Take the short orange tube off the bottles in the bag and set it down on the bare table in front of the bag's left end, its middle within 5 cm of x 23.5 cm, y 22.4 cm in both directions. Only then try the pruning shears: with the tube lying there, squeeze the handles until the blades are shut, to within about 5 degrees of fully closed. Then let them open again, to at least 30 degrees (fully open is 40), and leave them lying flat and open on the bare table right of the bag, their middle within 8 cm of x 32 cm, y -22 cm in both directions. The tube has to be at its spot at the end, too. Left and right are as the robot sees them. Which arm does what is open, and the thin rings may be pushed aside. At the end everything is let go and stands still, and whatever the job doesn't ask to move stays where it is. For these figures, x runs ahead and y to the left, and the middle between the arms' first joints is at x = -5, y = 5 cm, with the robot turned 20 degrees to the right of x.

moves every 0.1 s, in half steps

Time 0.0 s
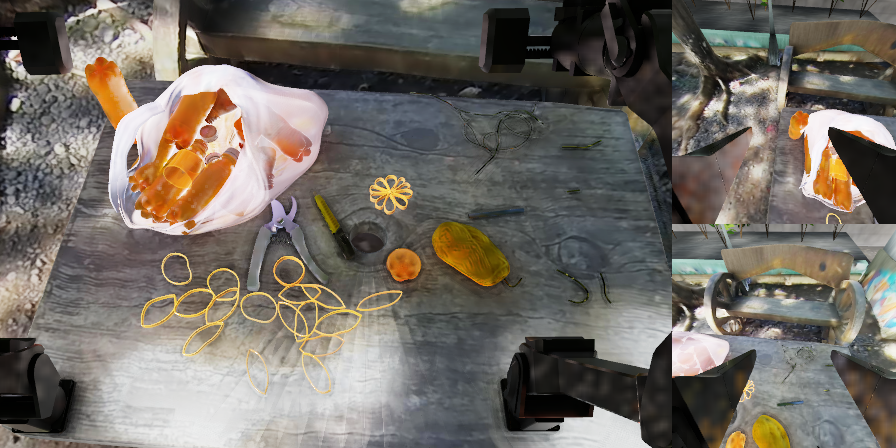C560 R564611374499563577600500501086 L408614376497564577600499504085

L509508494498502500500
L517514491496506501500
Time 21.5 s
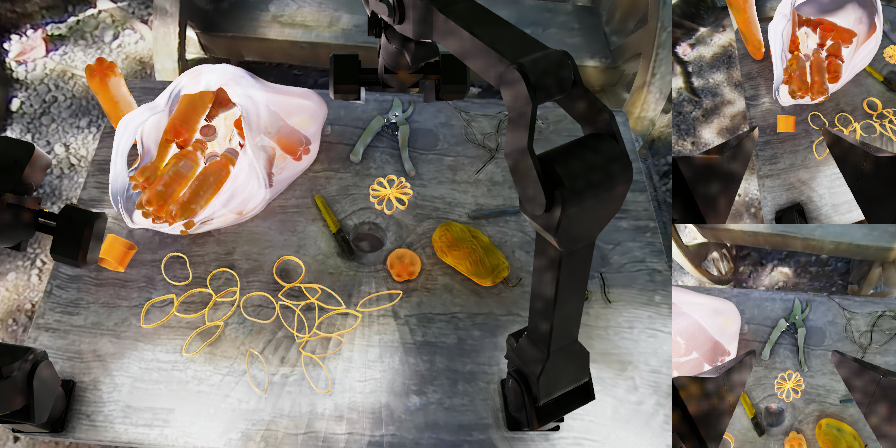C560 R525653389503595533600498498087 L421645333515585550596500471073

hold
hold
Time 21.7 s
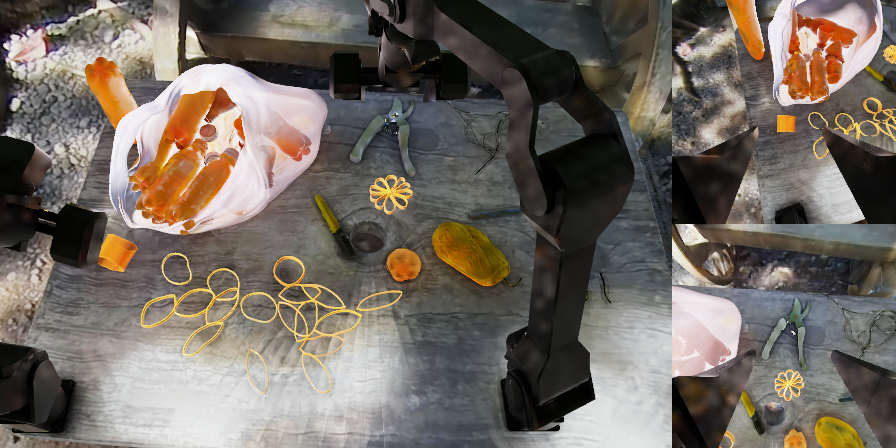C560 R525653389503595533600498498087 L421645333515585550596500471073

hold
hold
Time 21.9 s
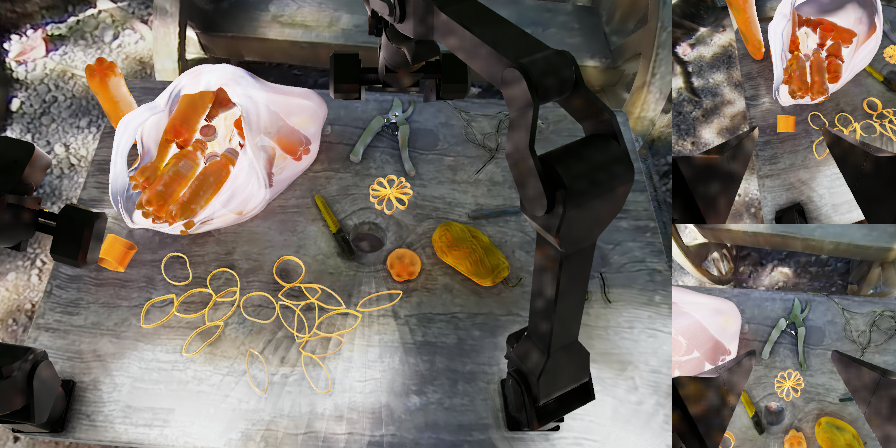C560 R525653389503595533600498498087 L421645333515585550596500471073

hold
hold
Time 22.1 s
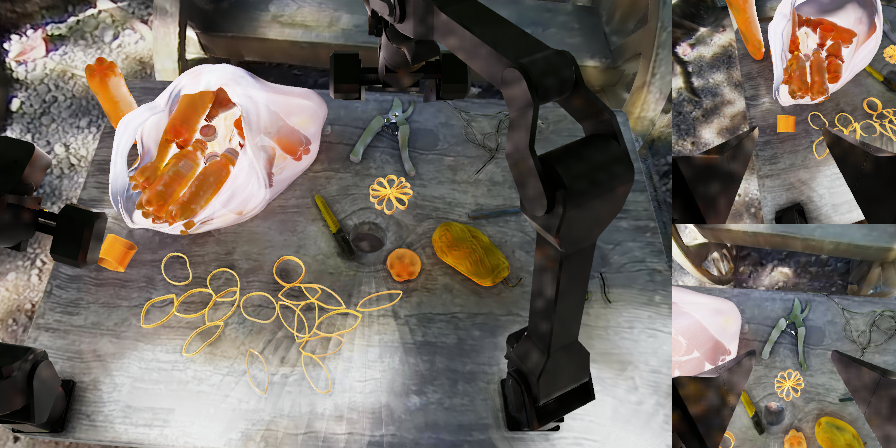C560 R525653389503595533600498498087 L421645333515585550596500471073

hold
hold
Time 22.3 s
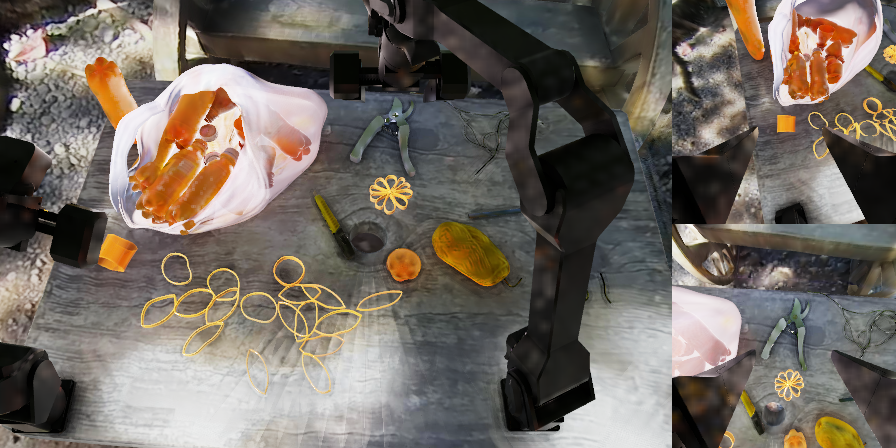C560 R525653389503595533600498498087 L421645333515585550596500471073

hold
hold
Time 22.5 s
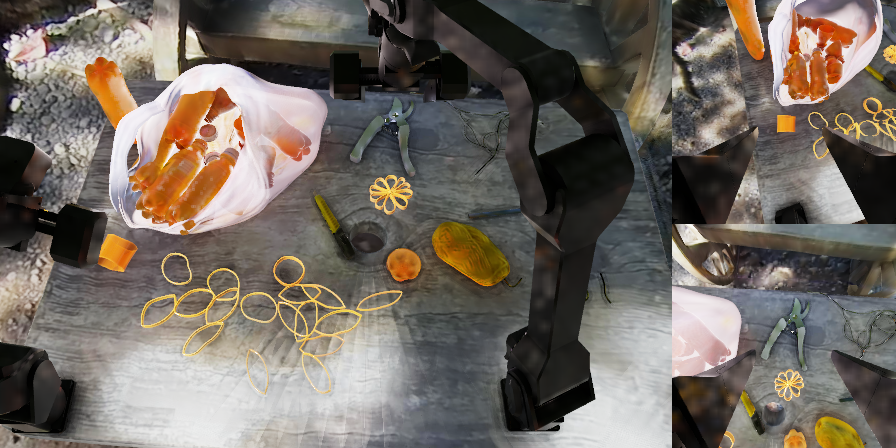C560 R525653389503595533600498498087 L421645333515585550596500471073

hold
hold
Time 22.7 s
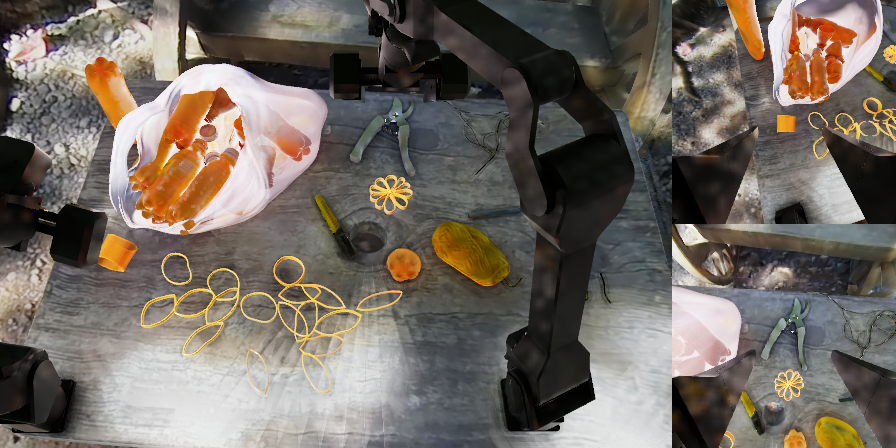C560 R525653389503595533600498498087 L421645333515585550596500471073

done
